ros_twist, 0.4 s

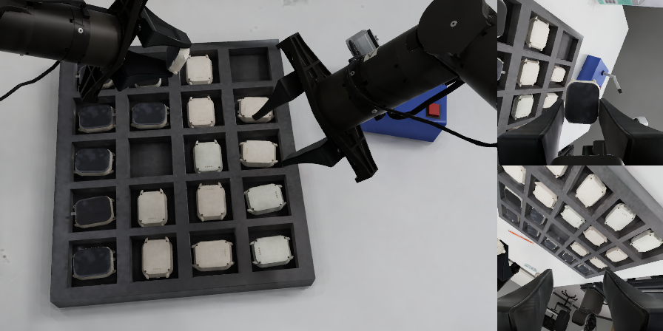R 282 -63 170, -3 64 -77, -74 -53 -42, 53. L 386 63 171, 24 -77 -59, 35 -49 80, 38. Camera -10 0 724, 41 -5 -91, -1 -100 5

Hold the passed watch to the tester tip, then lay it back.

right_twist: {linear: {x: 0.128, y: -0.058, z: 0.129}, angular: {x: 0.85, y: -0.18, z: -0.80}}
right_gripper: {position: 0.053}
left_twist: {linear: {x: -0.064, y: -0.164, z: 0.119}, angular: {x: -0.78, y: 1.07, z: 0.40}}
left_gripper: {position: 0.027}
